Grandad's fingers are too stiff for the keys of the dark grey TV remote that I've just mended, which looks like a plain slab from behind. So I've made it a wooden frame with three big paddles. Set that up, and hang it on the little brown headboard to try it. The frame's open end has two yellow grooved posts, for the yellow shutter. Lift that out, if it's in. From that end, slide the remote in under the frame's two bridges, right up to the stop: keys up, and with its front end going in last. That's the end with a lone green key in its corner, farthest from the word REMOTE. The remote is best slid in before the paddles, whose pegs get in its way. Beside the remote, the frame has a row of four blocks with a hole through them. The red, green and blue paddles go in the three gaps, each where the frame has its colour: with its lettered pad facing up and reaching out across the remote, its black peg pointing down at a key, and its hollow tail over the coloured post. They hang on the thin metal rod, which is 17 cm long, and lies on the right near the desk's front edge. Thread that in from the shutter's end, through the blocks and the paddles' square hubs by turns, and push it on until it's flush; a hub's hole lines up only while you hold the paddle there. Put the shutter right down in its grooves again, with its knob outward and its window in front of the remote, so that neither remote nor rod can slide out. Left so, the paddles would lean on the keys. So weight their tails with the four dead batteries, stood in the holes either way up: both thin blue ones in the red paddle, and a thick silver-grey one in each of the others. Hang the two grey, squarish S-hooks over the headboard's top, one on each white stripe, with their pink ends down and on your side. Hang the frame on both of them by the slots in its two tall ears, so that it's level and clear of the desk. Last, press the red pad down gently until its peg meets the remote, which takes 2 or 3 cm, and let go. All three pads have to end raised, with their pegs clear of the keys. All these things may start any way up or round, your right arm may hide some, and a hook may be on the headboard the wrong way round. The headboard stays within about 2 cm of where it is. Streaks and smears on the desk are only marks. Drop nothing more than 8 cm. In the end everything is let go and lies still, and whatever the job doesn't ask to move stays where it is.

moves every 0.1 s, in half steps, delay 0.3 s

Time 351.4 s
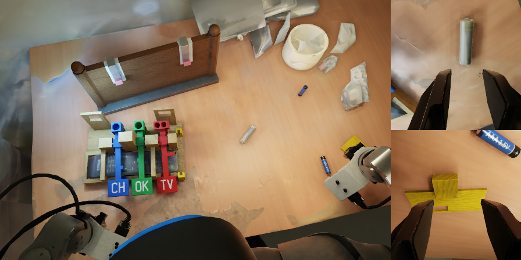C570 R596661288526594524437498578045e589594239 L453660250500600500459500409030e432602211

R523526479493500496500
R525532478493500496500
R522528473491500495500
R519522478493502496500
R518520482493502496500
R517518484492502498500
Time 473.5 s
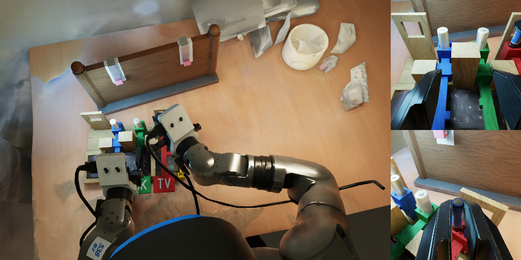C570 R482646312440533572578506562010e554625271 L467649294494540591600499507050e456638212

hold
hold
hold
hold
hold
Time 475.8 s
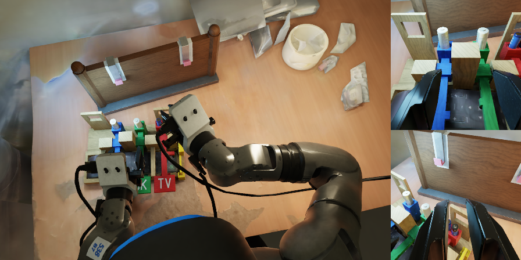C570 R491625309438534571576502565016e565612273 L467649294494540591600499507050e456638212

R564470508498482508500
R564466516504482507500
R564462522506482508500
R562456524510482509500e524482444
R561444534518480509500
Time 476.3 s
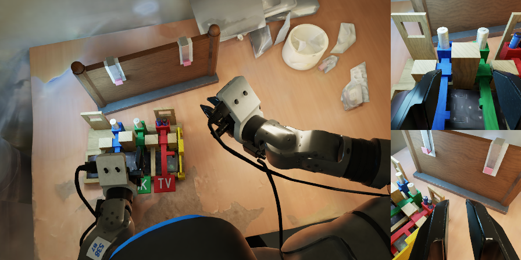C570 R512623309432544559567503574016e581593263 L467649294494540591600499507050e456638212

R568454532518480501500
R580484525510484494500
R579508521505486495500
R576526519504488495500
R568536517503490497500
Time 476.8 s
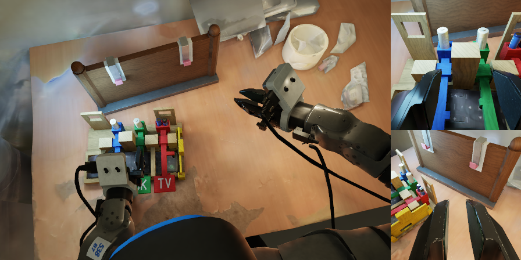C570 R525620311424540551557505582016e586589253 L467649294494540591600499507050e456638212

R549526512501494496500
R533530509
R521534506
R519534505502500501500
R520532504
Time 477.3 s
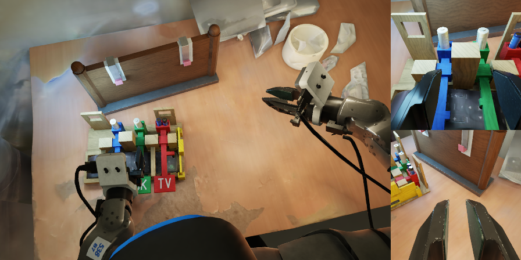C570 R538626314420542544549503587016e587593251 L467649294494540591600499507050e456638212

R517526505501500498500
R515520504
R513514504
R513512504
R511508505
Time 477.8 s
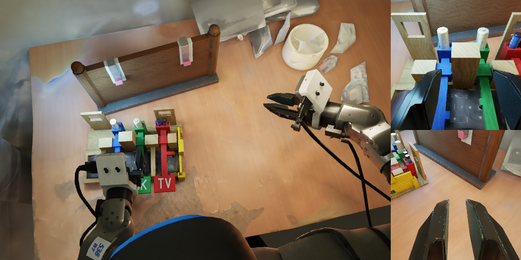C570 R540633314420542543548502588016e586596252 L467649294494540591600499507050e456638212

R511508505
R511508505
R511506505501500498500
R511502505
R511498505
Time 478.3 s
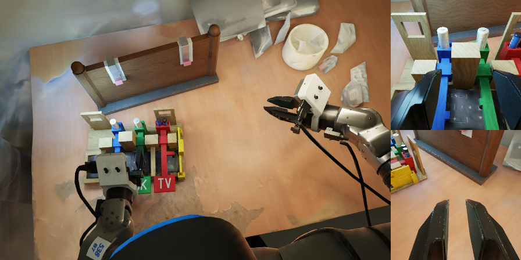C570 R540636314420542543548502588016e586598253 L467649294494540591600499507050e456638212

R509496505
R509496507
R509496507
R509496507
R509496505
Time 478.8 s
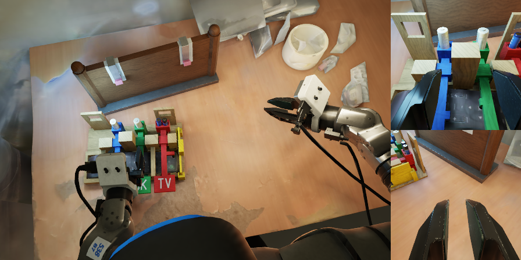C570 R541636314420543542547502588016e586599253 L467649294494540591600499507050e456638212

R509496505
R507494504
R505494505
R505494505
R505494505
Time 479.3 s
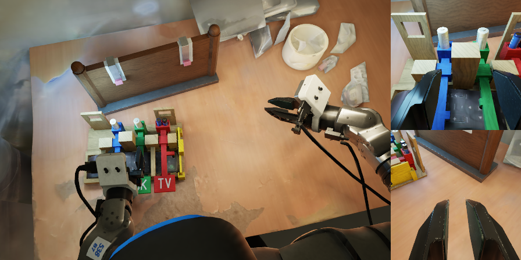C570 R541637314420543542547502588016e586599253 L467649294494540591600499507050e455637212

R505494504
R505494505
R505494505
R503494505
R503496503
R503496503
R503494503
R503496503
R503496503
R503494503
R503496503
R503496503
R503494503 Le474484503
R503496503 Le450468509
R503496503 L504502499e437454515
R503494503 L509506498e445452520
R503494503 L507506498e451450526
R501496502 L505508497
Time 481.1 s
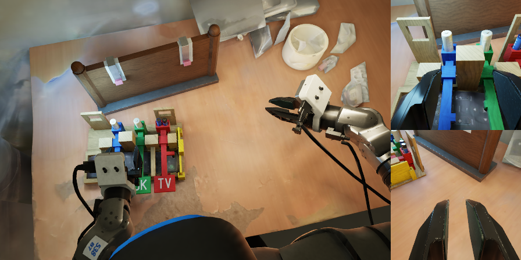C570 R542637314420543542547502588015e586599253 L466648294493539592600502507050e451634213

R501496504 L503508497
R501496502 L501506498
R501496502 L496500501
R503498503 L495498503
R503496503 L493498502
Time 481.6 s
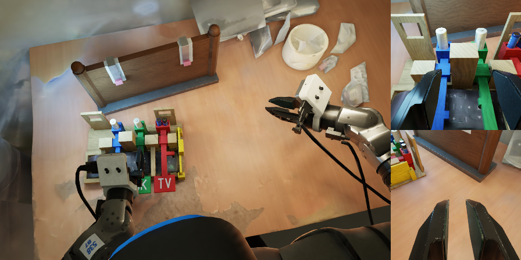C570 R541636314420543542547501588015e586599253 L467648294495540592600499506050e443627216

R503498503 L493498502
R504498501 L495498503
R504498501 L493498502
R504498501 L493498502
R501496502 L493498502
R501496502 L493498502
R501496502 L493498502
R502498501 L495498503
R502496501 L495498503
R502496501 L497498503
R501496502 L498496501
R501496502 L498496501
R501496502 L499496502
R501496502 L498498516
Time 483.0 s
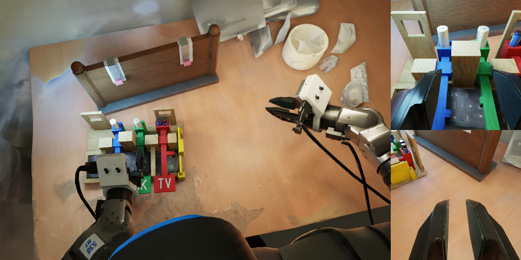C570 R542636314420543542547502588015e586599253 L467649294494540591600499507050e443627217

R501496502 L497502526502498501500
R501496502 L496504530
R501498502 L498508522
L499508518
L499508516
L499506516
L501504511
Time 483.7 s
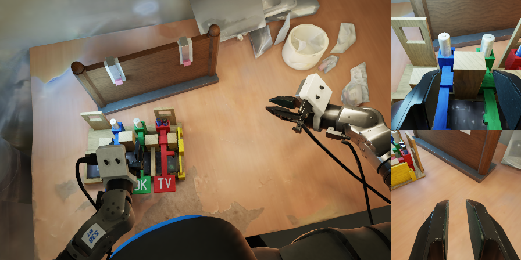C570 R542636314420543542547502588015e586598253 L466650299493540591600499508050e444628220

L501502513
L500500515
L501500513
L500498508
L503496505
